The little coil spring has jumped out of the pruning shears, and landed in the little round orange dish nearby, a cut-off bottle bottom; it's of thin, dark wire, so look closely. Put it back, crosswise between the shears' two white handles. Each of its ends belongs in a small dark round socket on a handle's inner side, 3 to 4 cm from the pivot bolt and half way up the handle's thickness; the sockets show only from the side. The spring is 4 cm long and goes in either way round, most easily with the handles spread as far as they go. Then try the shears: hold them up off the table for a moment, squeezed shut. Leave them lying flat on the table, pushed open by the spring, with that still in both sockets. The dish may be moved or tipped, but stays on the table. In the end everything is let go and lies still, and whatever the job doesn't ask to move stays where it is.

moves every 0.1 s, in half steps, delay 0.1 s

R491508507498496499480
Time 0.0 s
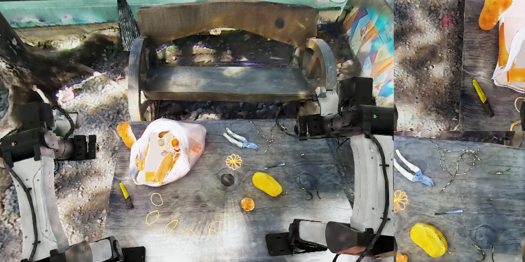C557 R586657354494586550599501512098 L411662340495590544600502508098

R480518513496492499480
R459540529491482496471
R441556541489472496479
R429568549485466494470
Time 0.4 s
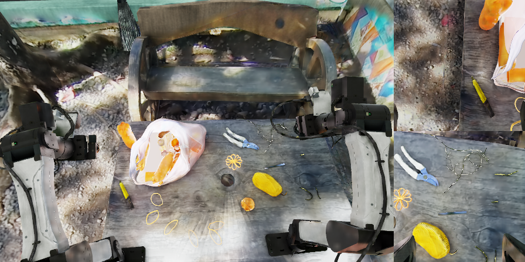C557 R582661357490588547598501518064 L411662340495590544600502508098

R426572551484464492479
R424574552485464490478
R424576552485462488486
R424586552486462486493
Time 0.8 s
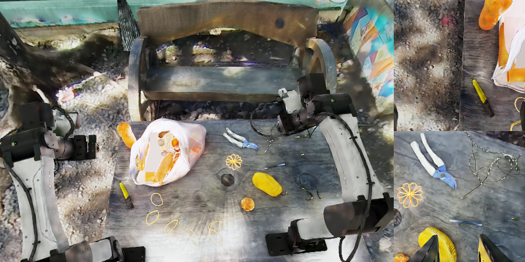C557 R569673365484592536593501538029 L411662340495590544600502508098

R424596552488462487500
R425612548489462485500
R428622547489460485500
R429630545488460482500
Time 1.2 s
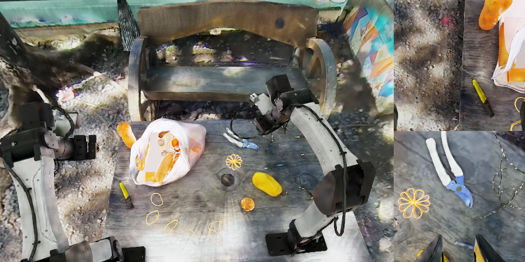C557 R557687374483595528584499554026 L411662340495590544600502508098

R429632545488460482500
R430626541489460483500
R431616544493462484500
R445578543500470489500
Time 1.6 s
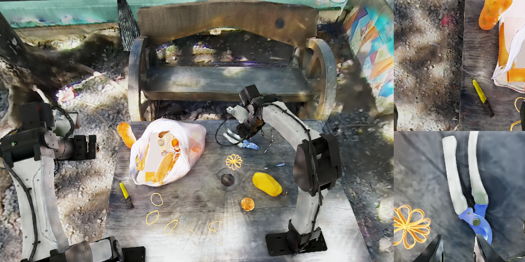C557 R544713381487598513570499572026 L411662340495590544600502508098

R454548540506476491500
R473514530508484497500
R483498526509490499500
R490490520507494498500
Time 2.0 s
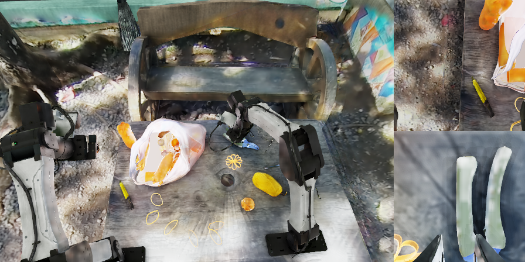C557 R538723384490599510561499579026 L411662340495590544600502508098

R490490520507496498500
R491492518506498500500
R490496513
R492498510
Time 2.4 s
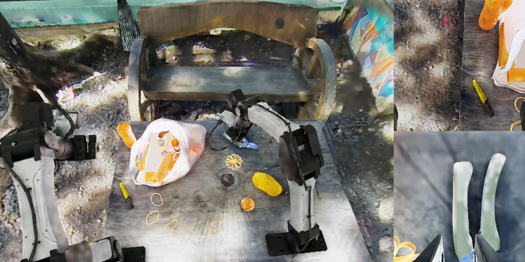C557 R538723385490599511560497580026 L411662340495590544600502508098

R493498508
R496498505
R497498503
hold
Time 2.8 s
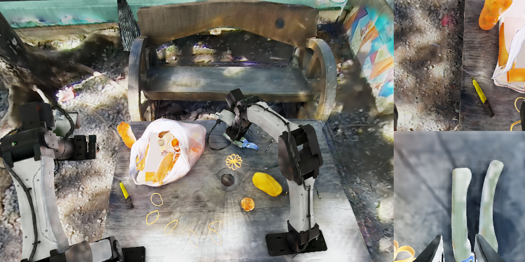C557 R537722386490599512560496580026 L411662340495590544600502508098

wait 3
R506518500494500498500
R511536500488500493500
R512548498484500492500
R515550495484500492500
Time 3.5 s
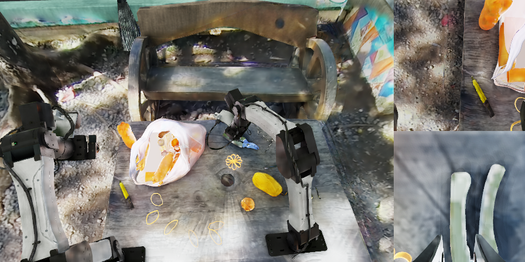C557 R537725387491599510559497581026 L411662340495590544600502508098

R512536496487502495500
R510526497491502496500
R507512498494502498500
R508506497
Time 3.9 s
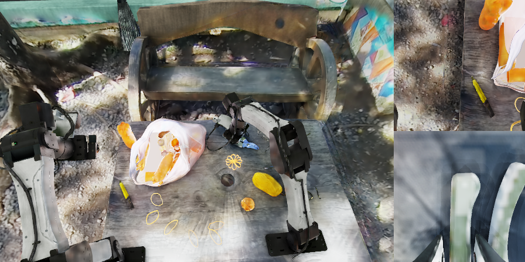C557 R537732387494600504559501581026 L411662340495590544600502508098

R508500497
R510500497
R510500497
R510500495
R508502497496502499474
R505502498498500499474
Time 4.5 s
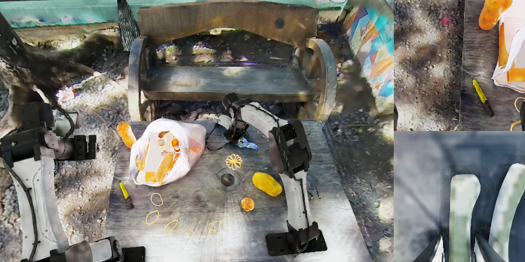C557 R537732387494600503559501581021 L411662340495590544600502508098

R503502499498500499486
R501502498498500499486
R501502498497500501486
R503494499
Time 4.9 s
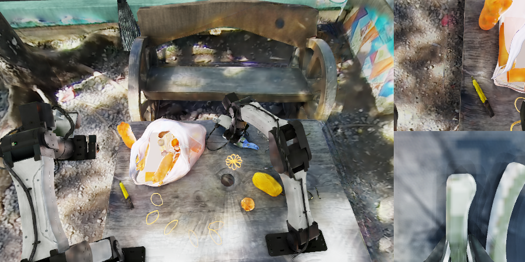C557 R537732387495600503559501581015 L411662340495590544600502508098

R504486500
R503468499
R498450499
R491440501507500503490
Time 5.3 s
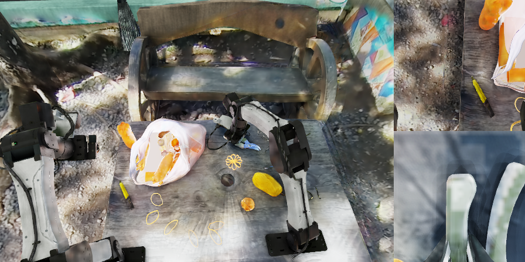C557 R538731385496600500559503581015 L411662340495590544600502508098

R488436502509500504490
R490442505509500504490
R489444511513500505490
R489450513512500507490
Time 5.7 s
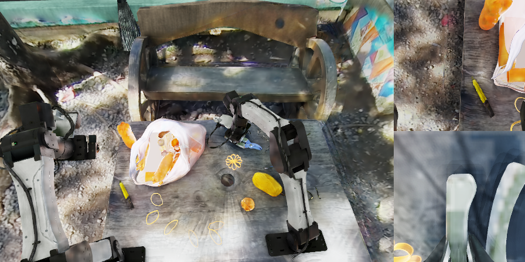C557 R539729384497600496559504580015 L411662340495590544600502508098

R490454509512500507490
R490454509513500505490
R492454510513500505490
R493460506511500504490
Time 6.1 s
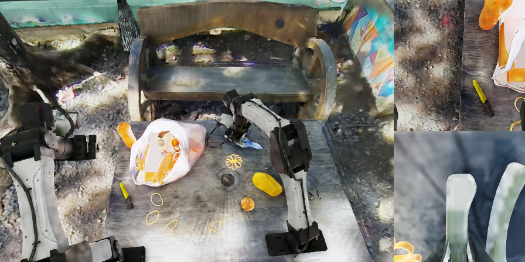C557 R539727384497600498559504580015 L411662340495590544600502508098

R492470503507500503490
R496488500
R496502500
R498504499
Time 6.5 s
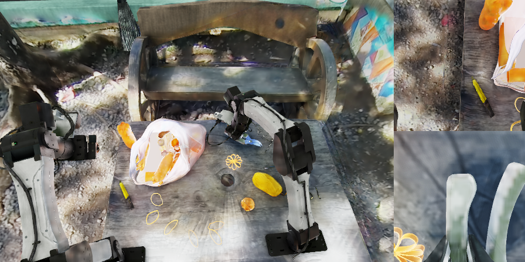C557 R538722385495600502559501581015 L411662340495590544600502508098

R498504499
hold
hold
hold
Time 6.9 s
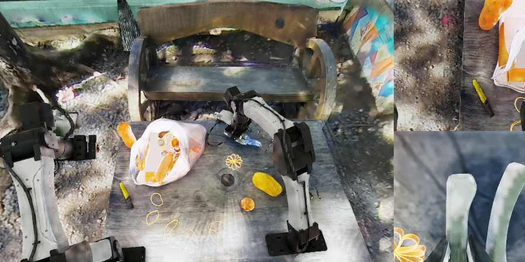C557 R538722385495600502559501581015 L411662340495590544600502508098

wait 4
R500502485500488500490
R496502471500476500490
R496502434498450499490
R494496405498426499490
R487490390499408502490
R483490386501400503490
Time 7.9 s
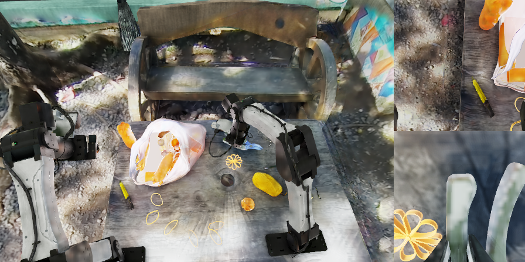C557 R537723375496600500540502592015 L411662340495590544600502508098

R475496383499396504490
R470502379497396503490
R463508382497396503490
R460508383497396503490
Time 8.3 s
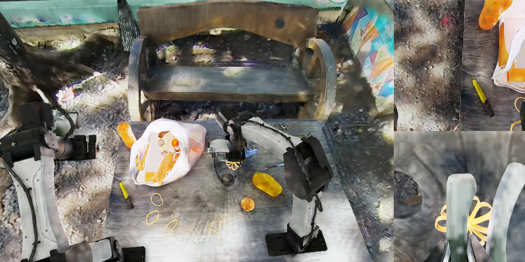C557 R532721357496600498490501600015 L411662340495590544600502508098

R454510387497396503490
R453512389497398503490
R452518397495406502490
R454524404496412500490
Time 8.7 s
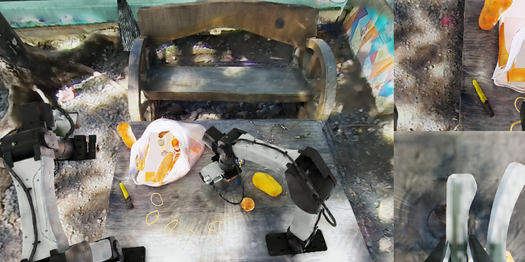C557 R523722340497600497442501581015 L411662340495590544600502508098

R454530415496420500490
R457534419494424500490
R467542431493434497490
R477552439491444494490
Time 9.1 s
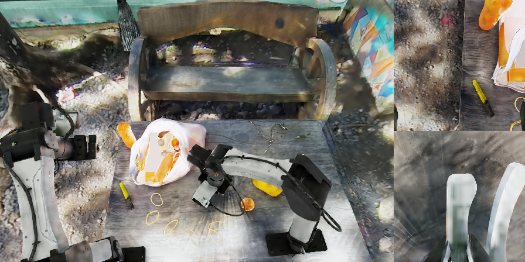C557 R512723328496600497414498551015 L411662340495590544600502508098

R489556457492460493490
R500556468492472493490
R511550478492482493490
R520548482491488490490
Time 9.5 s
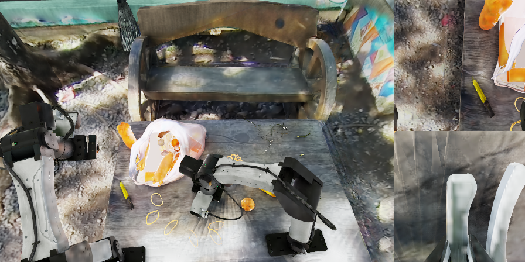C557 R507726323496600497406497534015 L411662340495590544600502508098

R521540485491492490490
R519534484492494493490
R519532484492494493490
R519530484492494493490
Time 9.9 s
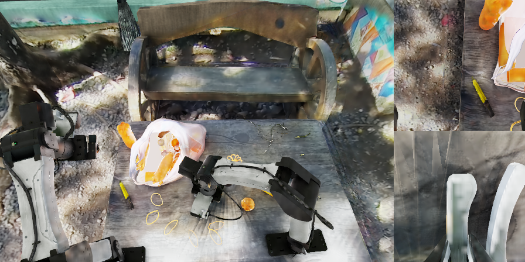C557 R507728323497600497405498532015 L411662340495590544600502508098

R519530484492494493490
R519530484492496493490
R516524487492496493490
R510514491495498496490
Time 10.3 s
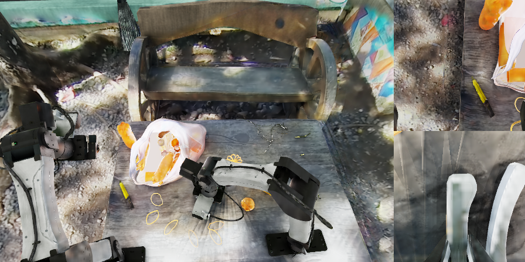C557 R509731322499600495405501531015 L411662340495590544600502508098

R504506495
hold
hold
hold
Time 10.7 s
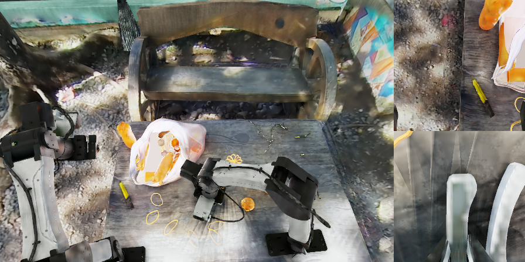C557 R509732321500600493405502530015 L411662340495590544600502508098

hold
R500500500500500500514
R499500502500500500512
R499500502500500500509
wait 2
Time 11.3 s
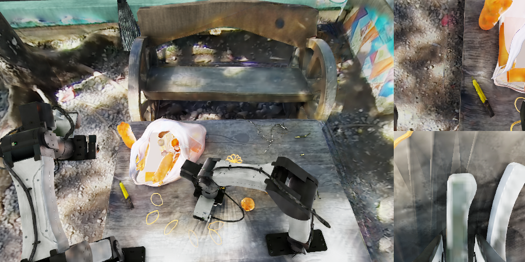C557 R509732321500600493405502530026 L411662340495590544600502508098

hold
L512506496500502500480
L525510491502502501480
R499494502501500503500 L554522478504506500472
R499488502 L574524471508506501480
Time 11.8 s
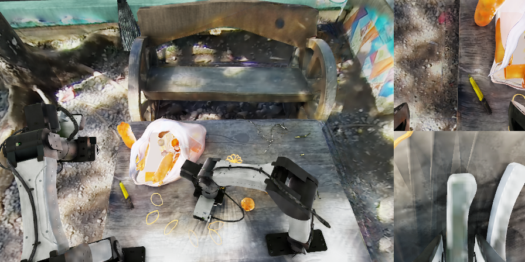C557 R509732321500600493404502529026 L415664339497590543600501505074

R506474502502506507500 L588528462511504500471
R509460504505510510500 L592534463511502500480
R525448501504532512500 L590538462509498499471
R539442500502554512500 L587540463509496499480
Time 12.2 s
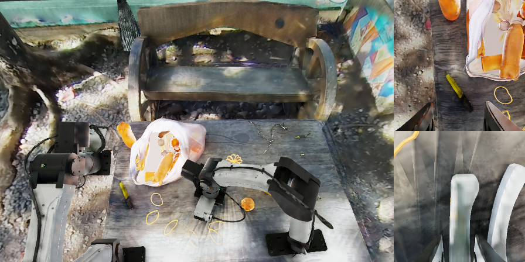C557 R510730320498600494405500530026 L432670332502588548600501494035

R555444502499576508494 L584540466509494499471
R562448501496588505494 L582540466509492499480
R567450498494596504495 L582546468512490498500
R568450497493600506500 L583550470513488499500
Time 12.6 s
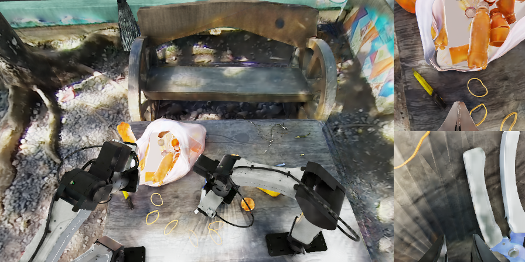C557 R518723320493600495419497559021 L451678325507587549599501484000

R568454497493602506500 L585560471514488497500
R566460496495602507500 L588568472514488497500
R566470496494602504500 L593582472514490497500
R569476495495604502500 L595586473514490497500
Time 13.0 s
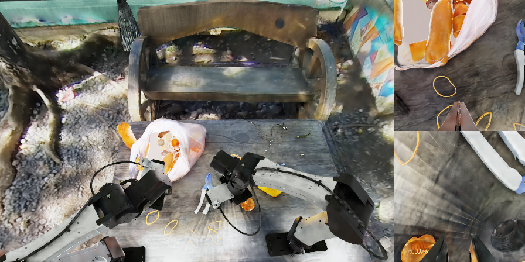C557 R529716320488599498456497590020 L469689317512584552597501477000

R570482497495604502500 L593586472514492497500
R570484497496604500500 L593584472514494497500
R569484499497602501500 L591582471514496497500
R568484501498600499500 L588578472513496499500
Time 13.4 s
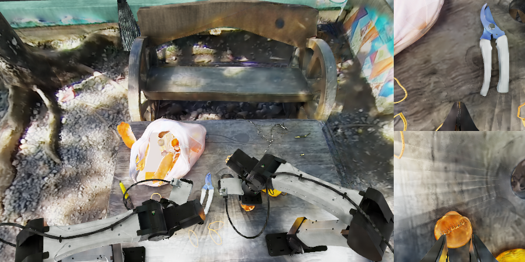C557 R539713318487599500503501600020 L489704310516582555596500473000

R559488504501582498500 L563560482513496499500
R547492506501566498500 L544542492512496498500
R533496504501544496500 L520516504510494497500
R523498502503528497500 L504506506509494499500
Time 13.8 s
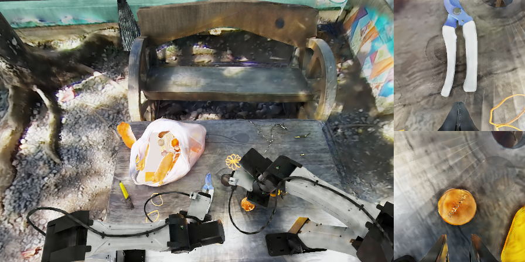C557 R546711317486599502539503592020 L501715306517580557596500471000

R516500504503518497500 L499498508507494498500
R516500504503512497500 L502496507507496498500
R516498504505510498500 L502498507507496498500
R516498504506508496500 L500498506506496500500
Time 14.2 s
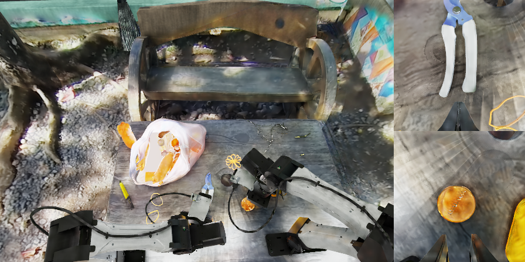C557 R547711317487599502544504590020 L501715306517579559596501472000

R511498504503506497500 L500498506
R507500503 L500498504
R506500502
hold
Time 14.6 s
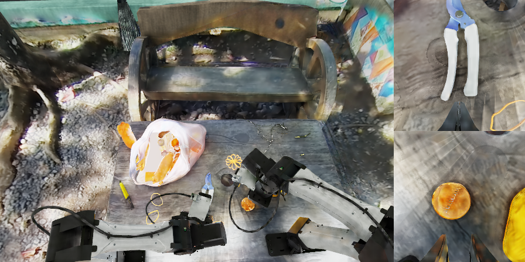C557 R548711318488599505547502588020 L501715306516578561596501473000

hold
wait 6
R494514498500512500500 L505508510
R491528494500526500500 L507520520498500499500
R485556494502554501495 L514542542496502500500
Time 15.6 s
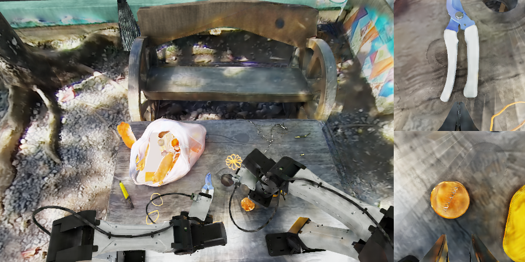C557 R549712318488599504548502587020 L501716307515578561596502474000

R482576491500576500495 L510562562492502503500
R487572489499578497500 L500566556492504510500
R493560491497572497500 L490564537490508515500
R495532496499550497500 L486546514490510513500
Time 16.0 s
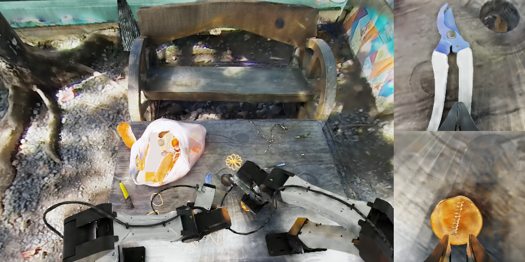C557 R546722317489599508570501571015 L506721316517577562597497477000

R498516499499530497500 L485532505492508510500
R497506501501514498500 L486520499493506506500
R497506503501506498500 L486520499494504504500
R495504502 L485518500494502504500
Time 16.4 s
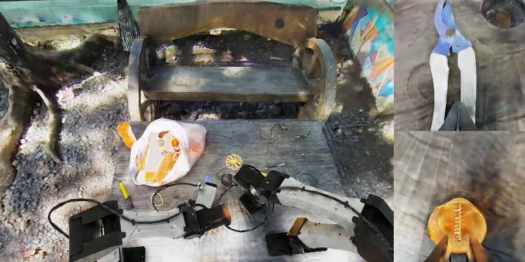C557 R546726316492599509583501556015 L506724318516579560597500474000

R495504502 L485518500494502504500
R496502500 L486516499
L493510497
L496504499
